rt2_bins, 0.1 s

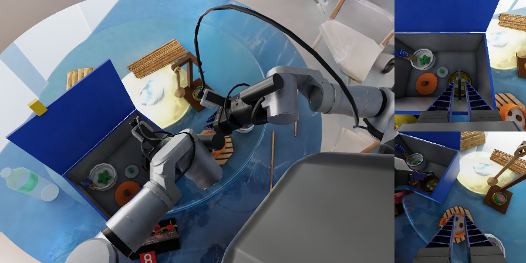R 393 -267 139, 58 28 -76, 43 -90 0, 22. L 464 -90 113, 65 4 -76, 7 -100 0, 27. Camera 161 37 825, 31 -34 -89, -74 -67 0

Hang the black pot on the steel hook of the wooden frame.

0 128 128 128 128 128 128 200 128 128 128 128 129 128 255
